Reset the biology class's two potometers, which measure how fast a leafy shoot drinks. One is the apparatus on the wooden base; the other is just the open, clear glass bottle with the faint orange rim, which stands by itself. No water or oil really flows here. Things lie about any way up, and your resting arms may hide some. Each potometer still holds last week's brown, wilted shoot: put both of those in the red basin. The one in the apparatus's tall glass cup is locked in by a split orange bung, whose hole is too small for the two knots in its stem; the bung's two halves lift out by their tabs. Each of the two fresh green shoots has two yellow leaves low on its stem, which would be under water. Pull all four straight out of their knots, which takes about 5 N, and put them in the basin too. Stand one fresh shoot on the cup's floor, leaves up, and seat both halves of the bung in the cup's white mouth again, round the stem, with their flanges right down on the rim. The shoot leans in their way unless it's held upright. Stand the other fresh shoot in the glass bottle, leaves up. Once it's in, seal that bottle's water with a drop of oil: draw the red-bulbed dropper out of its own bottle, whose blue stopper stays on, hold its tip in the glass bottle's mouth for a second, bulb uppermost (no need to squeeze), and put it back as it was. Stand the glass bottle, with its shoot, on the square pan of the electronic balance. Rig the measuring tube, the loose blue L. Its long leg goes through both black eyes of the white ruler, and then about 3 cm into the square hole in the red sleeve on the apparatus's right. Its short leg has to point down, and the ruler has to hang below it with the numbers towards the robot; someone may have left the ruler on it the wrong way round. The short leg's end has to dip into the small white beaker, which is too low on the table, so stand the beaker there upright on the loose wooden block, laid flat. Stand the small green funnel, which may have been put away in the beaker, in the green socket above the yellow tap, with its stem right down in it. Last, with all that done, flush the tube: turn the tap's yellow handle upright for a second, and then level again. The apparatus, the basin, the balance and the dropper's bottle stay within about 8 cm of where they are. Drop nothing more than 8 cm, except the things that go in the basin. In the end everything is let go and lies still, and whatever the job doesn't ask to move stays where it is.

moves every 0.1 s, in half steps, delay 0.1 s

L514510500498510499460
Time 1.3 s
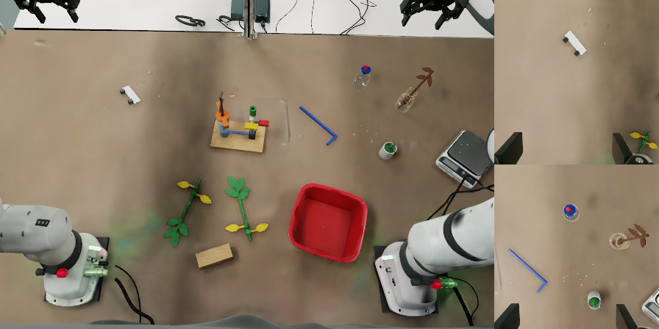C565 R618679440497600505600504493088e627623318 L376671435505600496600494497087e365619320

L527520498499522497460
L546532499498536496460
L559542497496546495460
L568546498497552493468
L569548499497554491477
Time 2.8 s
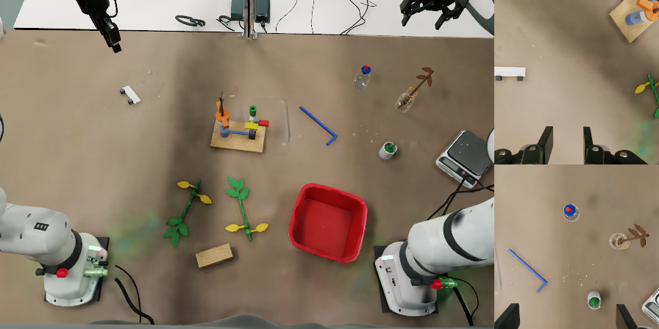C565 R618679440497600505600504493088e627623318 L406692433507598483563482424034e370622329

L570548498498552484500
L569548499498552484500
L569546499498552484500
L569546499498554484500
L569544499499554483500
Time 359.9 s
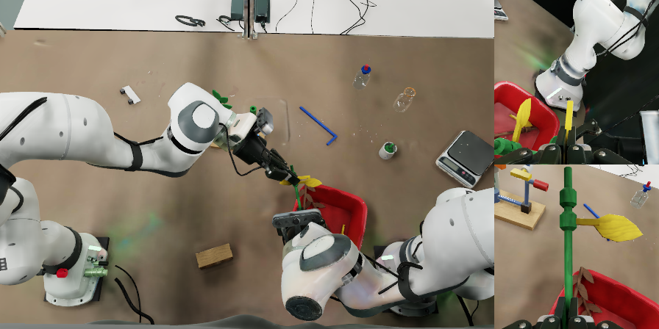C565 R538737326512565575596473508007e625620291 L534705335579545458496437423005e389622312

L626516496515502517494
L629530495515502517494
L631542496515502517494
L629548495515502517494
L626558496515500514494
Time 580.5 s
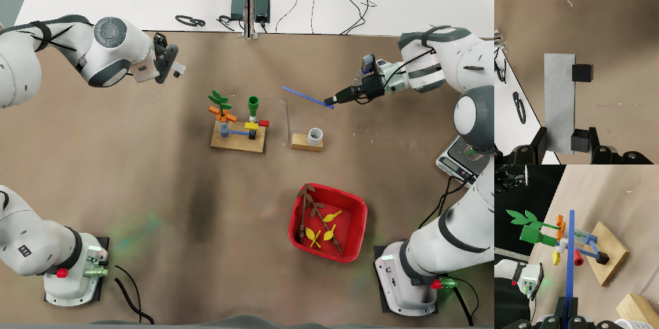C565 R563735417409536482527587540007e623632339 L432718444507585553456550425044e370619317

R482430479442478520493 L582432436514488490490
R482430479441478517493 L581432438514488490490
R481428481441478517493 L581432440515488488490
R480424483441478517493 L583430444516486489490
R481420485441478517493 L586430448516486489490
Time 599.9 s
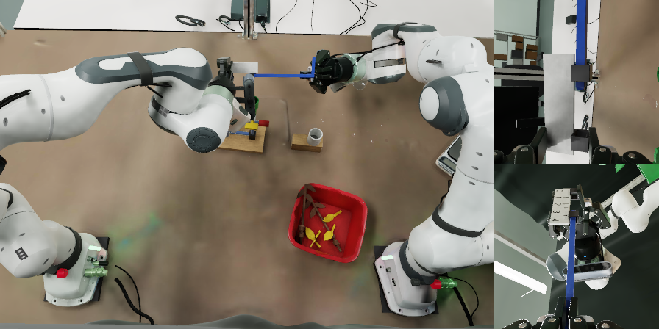C565 R538696413420461454501575434007e619649359 L488698419512545589505589454044e383620314

R514498504 L497500505
R514498504 L497500505
R514498504 L497500505
R514498504 L497500505
R514498504 L498500503
R514498504
R512498503
R511498502
R507498500
R506498499
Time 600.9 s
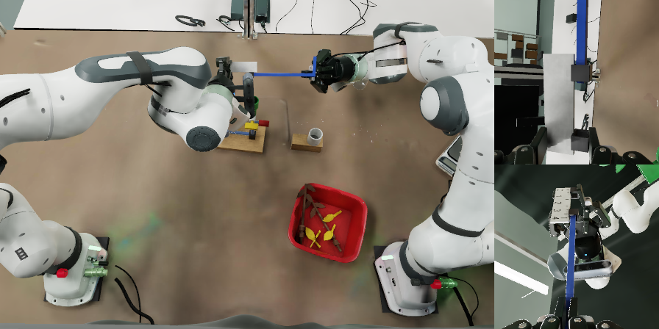C565 R539696413420461455501575433007e619649359 L487698420511545589505589455044e383620314

R504500498
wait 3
R481502500
R464504501
R446506503
R435508506
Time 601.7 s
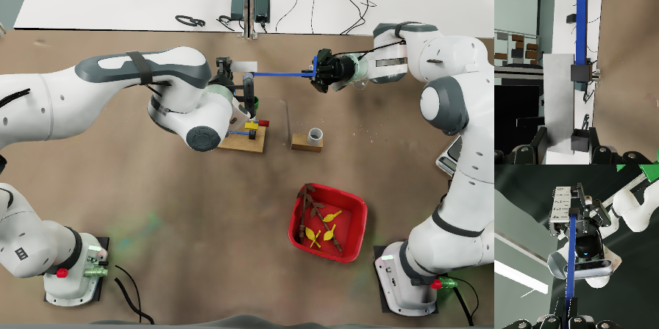C565 R539695413420461454501575434007e619650359 L487698420511545589505589455044e383620314

R439510506
R445510508
R454510509
R457510511
R460510510
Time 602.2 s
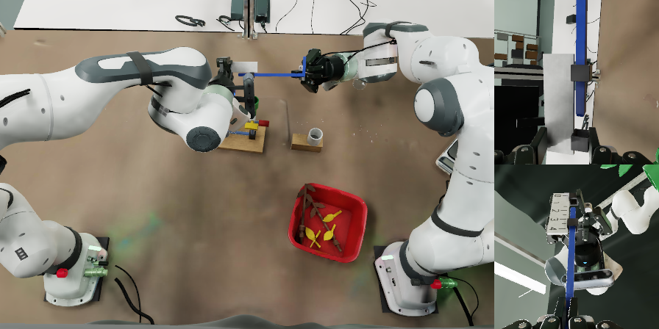C565 R532696413421461453502575434007e616651360 L488698420511545589505589455044e383620314

R466510509
R466510509
R466510509
R467508510
R466508509
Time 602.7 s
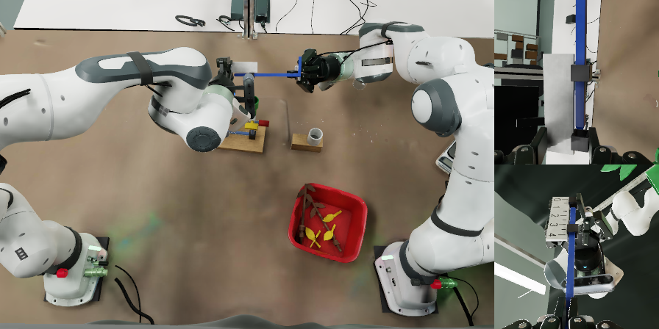C565 R529696413421461453502575434007e615652360 L488698420511545589505589454044e383620314

R463508510
R466508509
R470508509
R476508508
R477508509
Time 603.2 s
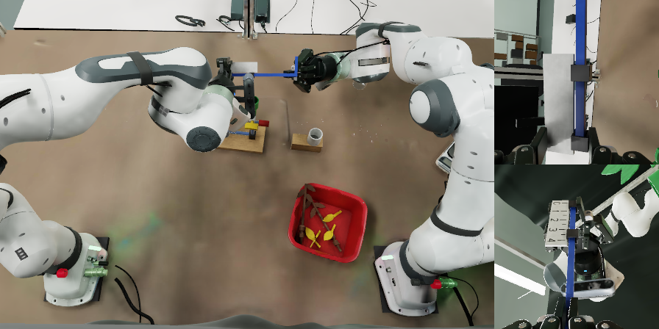C565 R526696413421461453502575434007e614652360 L488698420511545589505589454044e383620314

R478508508
R478508508
R478508508
R478508508
R478508508
R481506507
R488506507
R496504507
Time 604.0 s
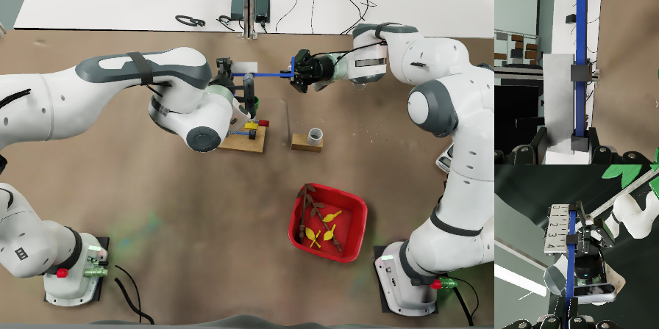C565 R524697414421460453501575434007e613653361 L488698420511545589505589454044e383620314

R501502506
R501502506
R501502506
R501502506
R502502504
R502502504
R502502504
R502502504
R502502504
R502502504
R515500503
R525500502
R535498501
R535498501
R539498499
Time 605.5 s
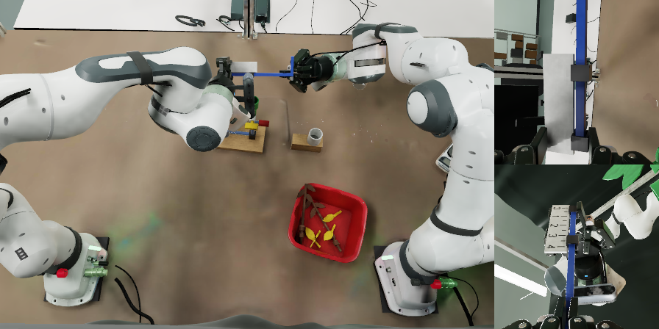C565 R524697414421460454501575434007e613653361 L487698420511545589505589454044e383620314

R541498495
R542498494
R544498490
R544498488
R539496487
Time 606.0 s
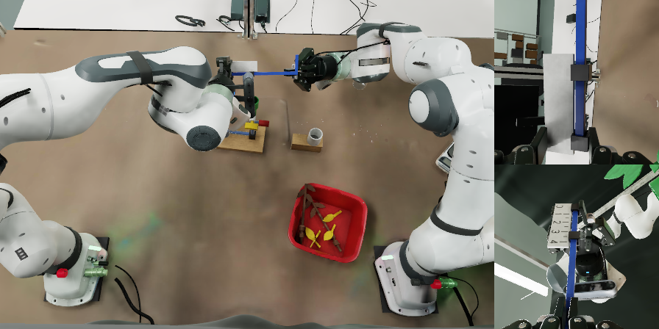C565 R527697415421460454501575434007e614653361 L487698420511545589506589454044e383620314

R533496486
R528496487
R524496485
R523496486
R523496486
R521496485
R521496485
R521496485
R521496485
R521496485
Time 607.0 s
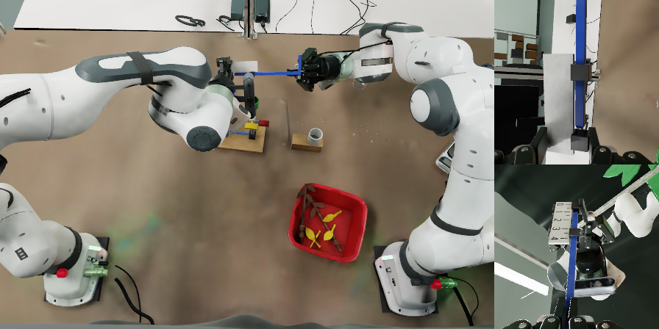C565 R529697416421460454501575434007e615653361 L488698420511545589506589454044e383620314

R520496487
R514496490 L496502502
R506496490 L495500504
R498498492 L495500504
R495498492 L495500504
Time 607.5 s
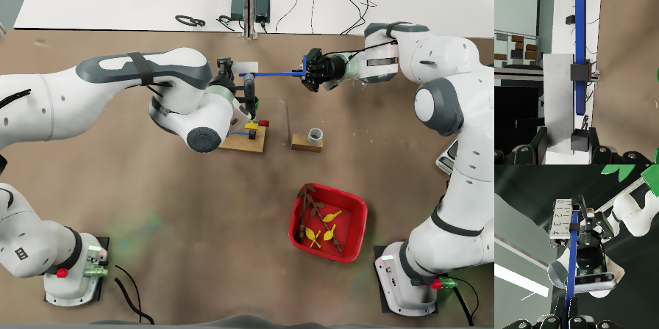C565 R533697415420461455501574433007e617651360 L488698419512545589505589454044e383620314

R493500493 L495500504
R493500493 L495500504
R493500493 L495500504
R493498493 L497500505
R493498493 L497500505
R493498493 L497500505
R493498493 L497500505
R493498493 L497500505
R493498493 L498500503
R493500493
R493500493
R493500493
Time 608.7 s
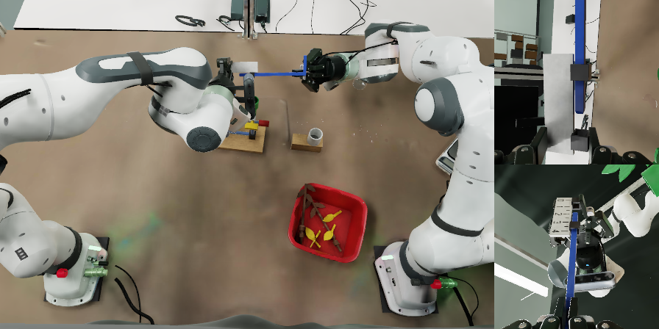C565 R533697415420461455501575434007e617651360 L488698419511545589505589454044e383620314

R494500494
R494500494
R494500494
R496500495
hold
hold
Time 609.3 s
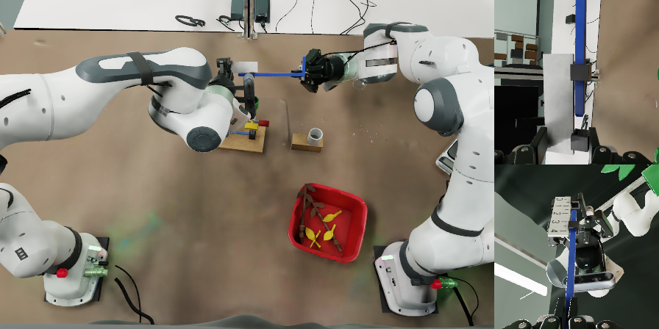C565 R532696414420461454501575434007e616651360 L488698419511545589505589454044e383620314

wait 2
R494498501498498499493
R489496502497496498493
R483496504495496497493
R477496506495496497493
R475498510496496495493
R472498513496498495493
R472500518496500495493
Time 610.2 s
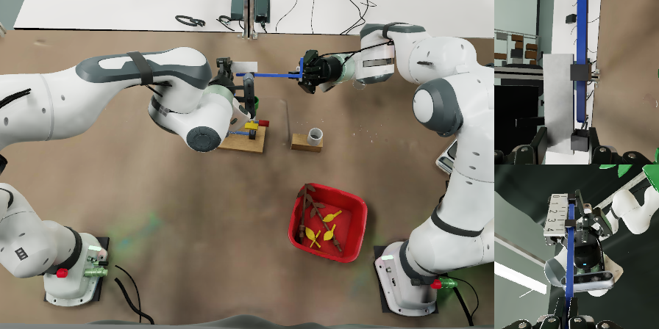C565 R530696412421460453502575434007e616651360 L488698420511545589505589454044e383620314

R469500518493500496493
R468502520493500496493
R466502519493500496493
R471502519495500497493
R468502520495500497493
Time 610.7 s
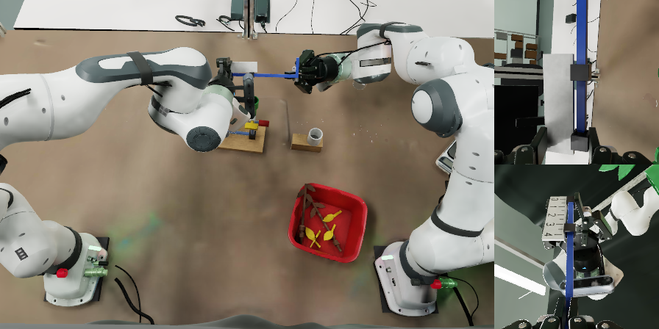C565 R527696412421461453502575434007e615651360 L487698420511545589505589454044e383620314

R464502519495500497493
R464502519495500497493 L503498499
R466502519495500497493 L504498498
R468502517495500497493 L507496497
R468502517495500497493 L507496497
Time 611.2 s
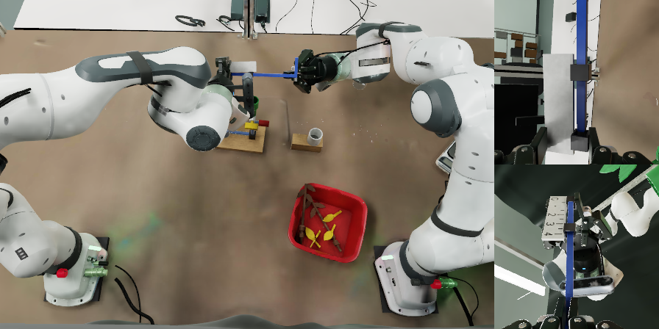C565 R526696413421461453502575434007e614651360 L487699420511545589505589454044e383620314

R469502518495500497493 L508496495
R469502518495500497493 L508496495
R469502518495500497493 L508496495
R469502518495500497493 L508496495
R469502518495500497493 L508496495
R471502515495500497493 L509496494
R472502513 L512496493
R475502513 L513496491
R475502513 L513496491
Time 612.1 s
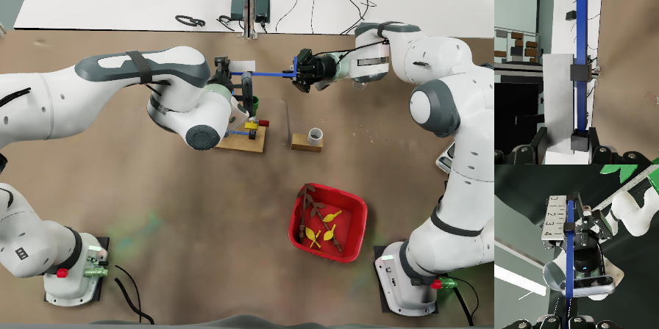C565 R526696413421461453503575434007e614652360 L486699421510545589506589454044e383620314

R475504513 L513496491
R475504513 L513496491
R475504513 L513496491
R475504513 L513496491
R475504513 L513496491
R477502514 L513496491
R477502514 L513496491
R477502514 L513496491
R484502514 L513496491
R494502513 L513496491
R503502514 L513496491
R509500513 L513496491
R510500514 L513496491
R517500514 L513496491
R522502514 L513496491
R524502515 L512496493
R524504515 L508496495
R524504518 L504498498
R521506519498504496493
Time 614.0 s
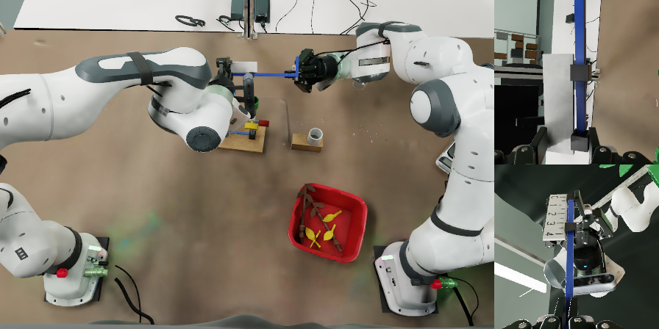C565 R527695412422460451504574433007e614652360 L487698420511545589505589454044e383620314

R520508520498504496493
R518508521498506496493
R518508521498506496493 L498502503
R518508521498506496493 L498502503
R518508521498506496493 L498502503
R518508521498506496493 L498502503
R518508521498504496493 L498502503
R513506518498504496493 L495502504
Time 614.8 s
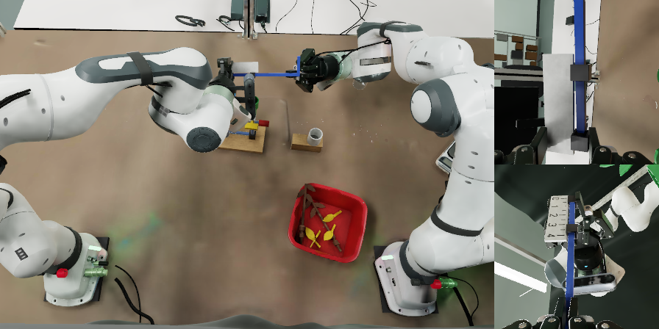C565 R528695413422460452503574433007e615652360 L488698419512545589505589454044e383620314

R509506513 L492504505
R503504509 L492504505
R502504508 L492504505
R502504508 L492504505
R502504508 L492504505
R502504508 L492504505
R502504508 L492504505
R501504506 L492502505
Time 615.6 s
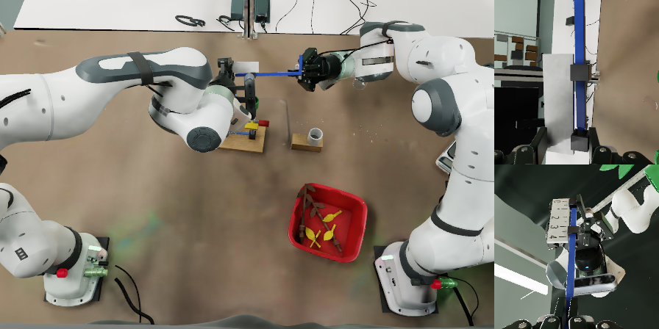C565 R530696414421461453504574432007e615652361 L488698419512545589505589454044e383620314

R501502506 L493502503
L494500501
L496500500
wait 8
R496500500
R493500500
R488500500
R486500500
R483500501
R481498500
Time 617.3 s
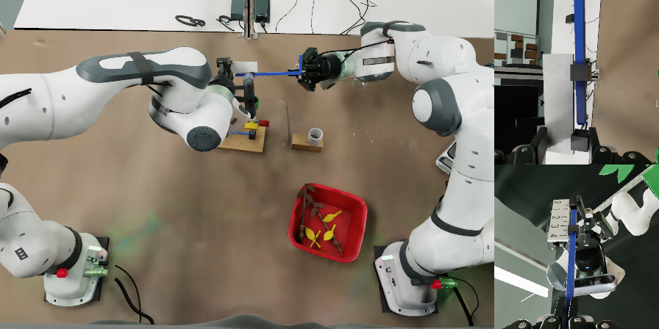C565 R530696415420461454504573432007e616652361 L487699420511545589505589454044e383620314

R478498500
R476498501 L501496498
R474498500 L503496499
R472498499 L503496499
R474498500 L503496499
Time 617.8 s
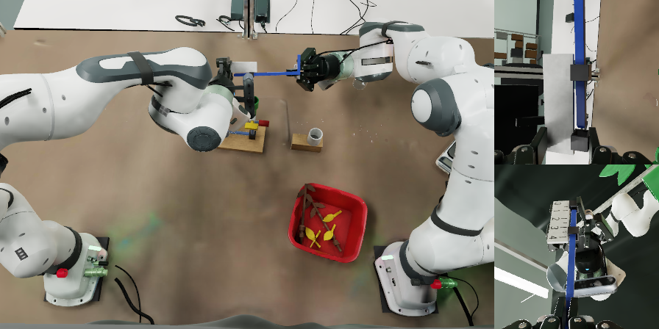C565 R528697415420461454504573432007e615652361 L487699420511545589505589454044e383620314

R474498500 L503496499
R477496499 L503496499
R480496501
R483496501
R483498501
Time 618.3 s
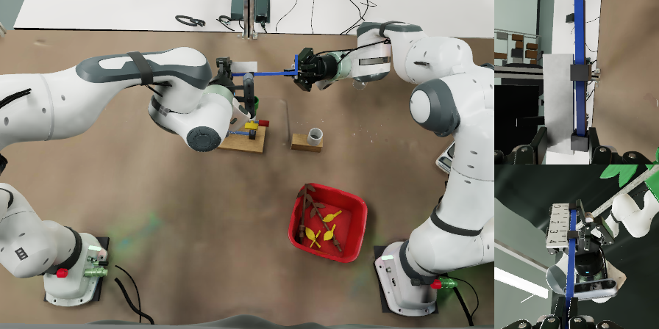C565 R527697415420461454503574432007e615652361 L487698420511545589505589455044e383620314

R484498499
R484498499
R484498499
R484498499
R486498500
R486498500
R490498501
R494498501
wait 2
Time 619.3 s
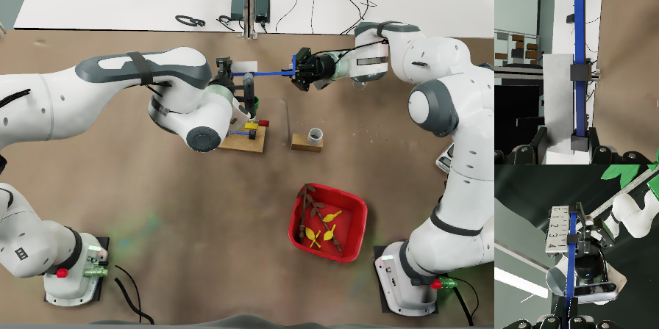C565 R525697415420461454503574432007e614653361 L487698420511545589505589455044e383620314

R480500501
R463502502
R451504502
R451504502
R460502500
R477500502
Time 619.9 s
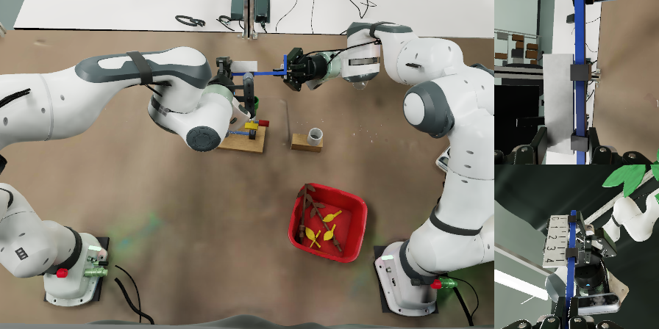C565 R519697416420461454503573432007e612654361 L487698420511545589505589455044e383620314

R484500502
R487500501
R484500502
R480500501
R479500503
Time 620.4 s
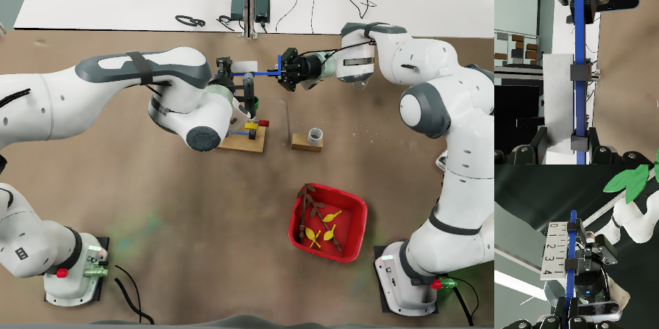C565 R515698416421461453504574432007e610656362 L487698420511545589505589455044e383620314

R480500501
R487500501
R493500503
hold
hold
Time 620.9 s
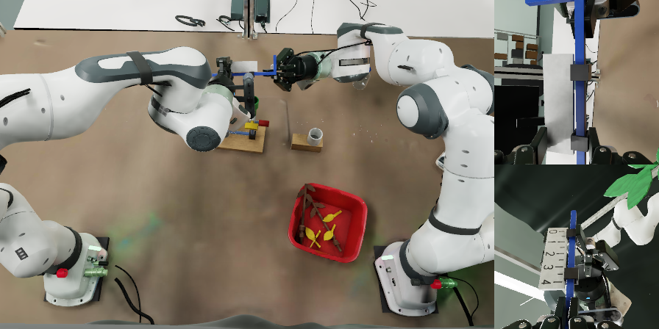C565 R512698416421461453503574432007e609656362 L487698420511545589505589455044e383620314

hold
R500498500500500500527
R500498500500500500527
R500498500500500500525
R503498495500498500516
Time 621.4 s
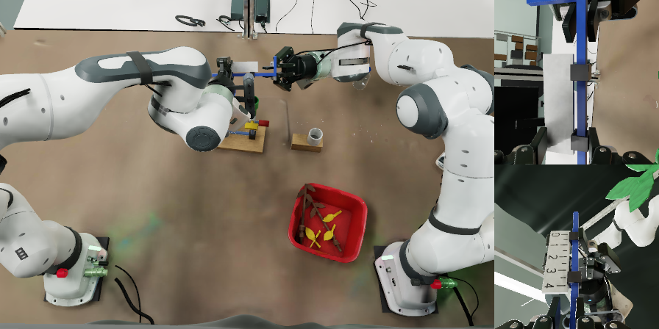C565 R511698417420461454503573432022e609657362 L488698420512545589505589454044e383620314

R503498492500498500507 L496502502
R503498492 L496502502
R503500492 L496502502
R503500492 L496502502
R503498492 L496502502
R503498492 L496502502
R503498492
R503498492
R503498492
R503498492 L496498502
R503498492
R503498492
R526510505
R546520518
R561526523494498498500
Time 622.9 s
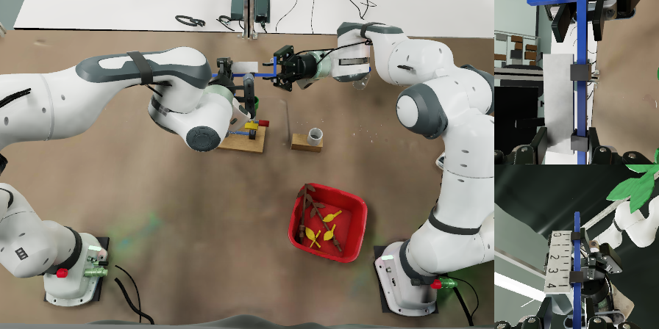C565 R512698417420461454503573432034e609657363 L488698420512545588505589454044e383620314

R569530525491500496500
R555522514478500493500
R537512498470502491500
R524504485461504487500
R517494478456508486500
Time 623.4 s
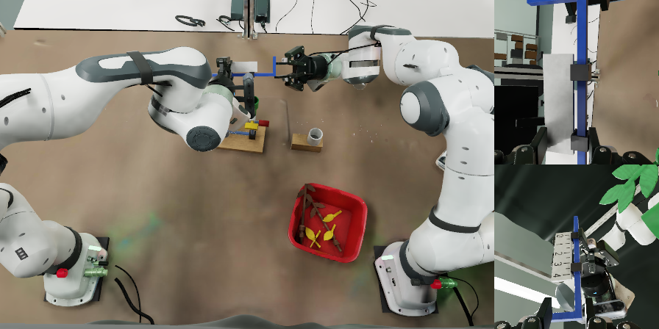C565 R521703422418460460505565424034e612657364 L487698420511545589505589454044e383620314

R515488476453512484500
R515486476450514482500
R518486476449514484500
R518486476448516485500
R518488476447516487500
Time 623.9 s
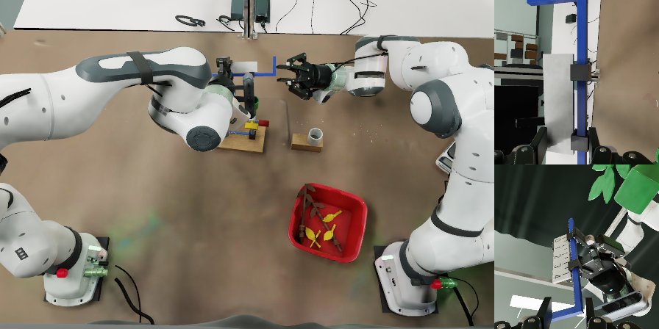C565 R522702420414457474507540409034e614650359 L487698420511545589505589454044e383620314

R519490474447516487500
R519490474445514489500
R520490472447514490500
R522490474446514491500
R522490474447514494500
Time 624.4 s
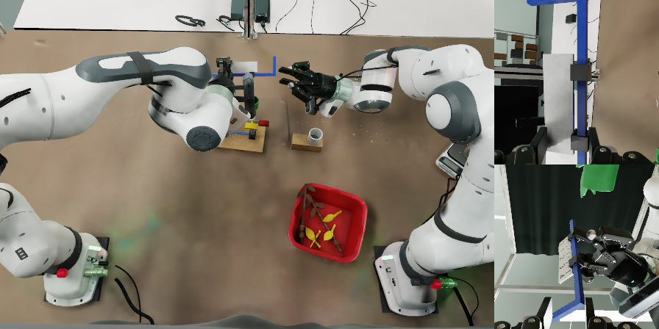C565 R523702417410456492503511401034e616642351 L487698420511545589505589454044e383620314

R522492474446514496500
R522492474447514497500
R522492474448514500500
R523492475448514500500
R525492473447514501500
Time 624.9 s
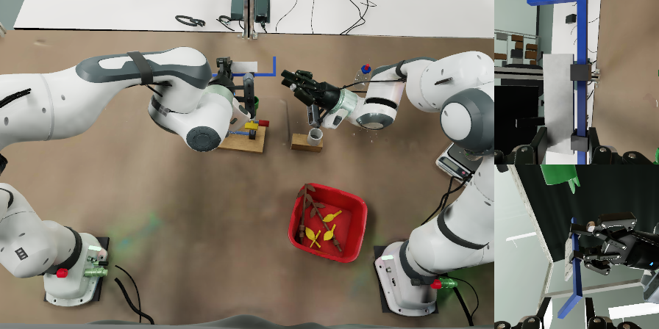C565 R525701415410457512497478402034e617634342 L488698420511545589505589454044e383620314

R525494473448512503500
R525494473449512505500
R526494474451512506500
R523494475455512507500
R522494474461512506500
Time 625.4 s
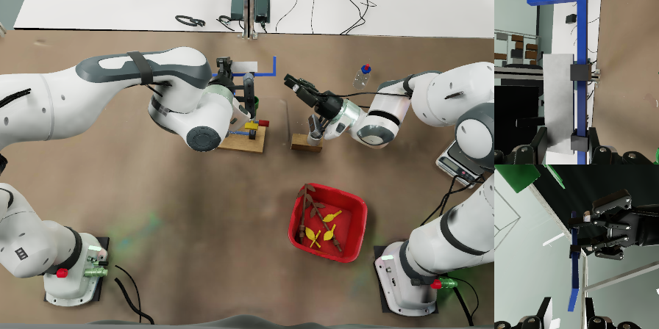C565 R527700413414460533493445417034e618628331 L488698420511545589505589454044e383620314

R517494478473508502500
R515496481485504497500
R511496486493502496500
R510498492
R509500494
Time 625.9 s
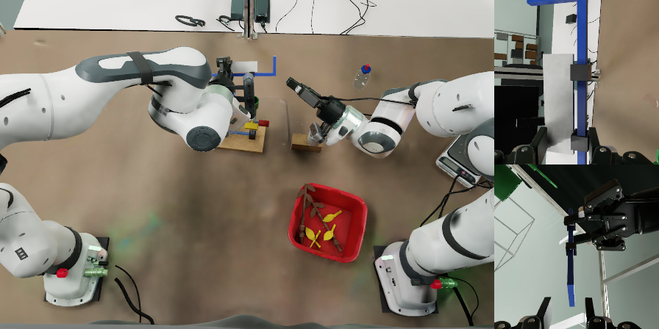C565 R528699410416463541493434425034e618625323 L488698420511545589505589454044e383620314

R509500494
R509500494
R509500494
R509500494
R509500494
R508498495
R506498494
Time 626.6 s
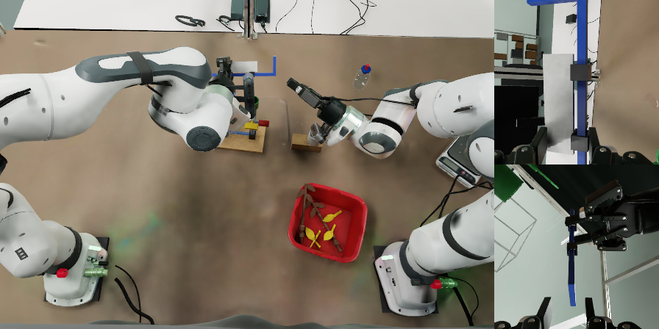C565 R529700410416464541492434426034e619625323 L488698420511545589505589454044e383620314

R504498498
hold
hold
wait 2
R480492509499504502500
R461486516497506501500
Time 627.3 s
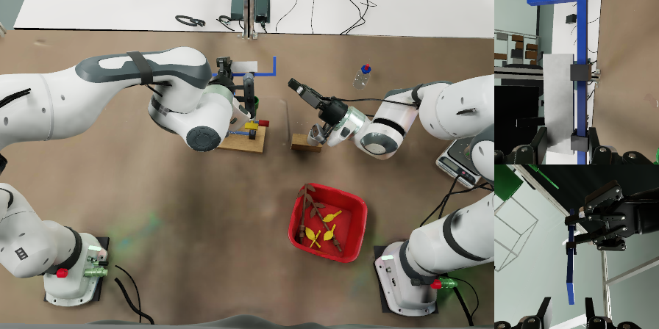C565 R530699410416465542490433426034e619624321 L488698420511545589505589454044e383620314

R456486512
R450482515
R455482519
R460484522
R464488522
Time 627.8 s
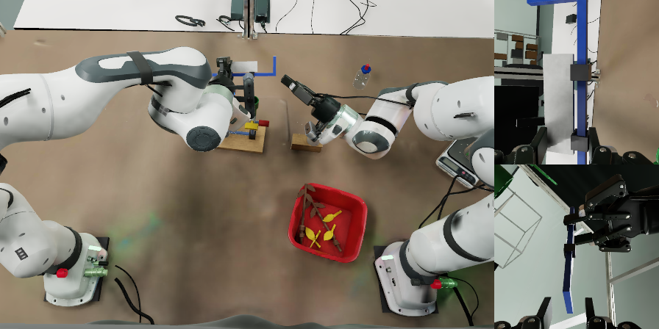C565 R524697411417466545489432427034e617624319 L488698420511545589505589454044e383620314

R468492520
R471494519
R471496519
R469498518
R468500520
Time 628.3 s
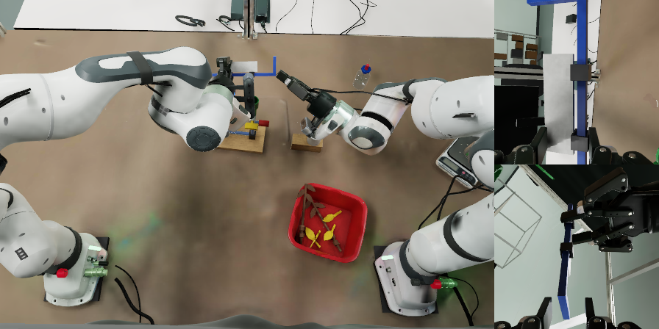C565 R521695413417466545488433427034e617624319 L488698420511545589505589454044e383620314

R472502518
R478504516
R481508514
R484508514
R482508513
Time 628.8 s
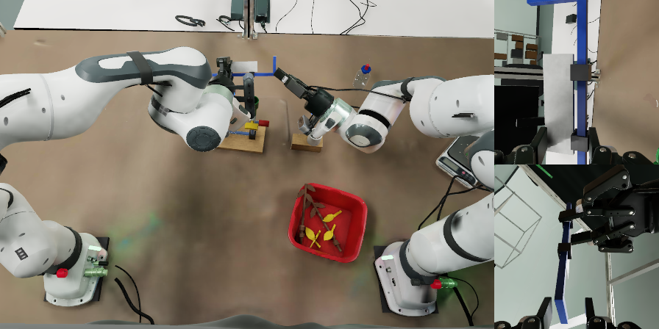C565 R519693414417466545489433427034e617624319 L488698420511545589505589454044e383620314

R482508513
R482508513
R484508514
R484508514
R486508510
R487508509
R488506507
R490504508
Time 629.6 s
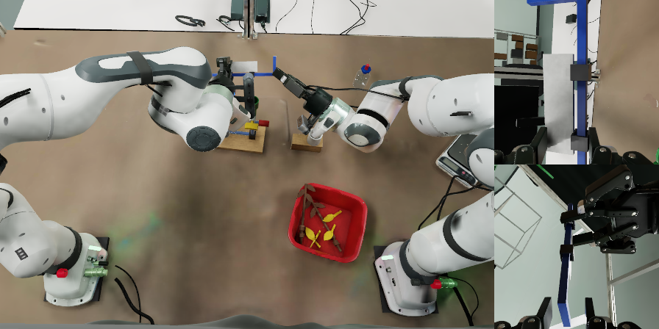C565 R518694415417466545489432427034e616624320 L488698420511545589505589454044e383620314

R490504508
R491504506
R491504506
R491504506
R491504506
R491504506
R491504506
R494504506
R495504504
hold
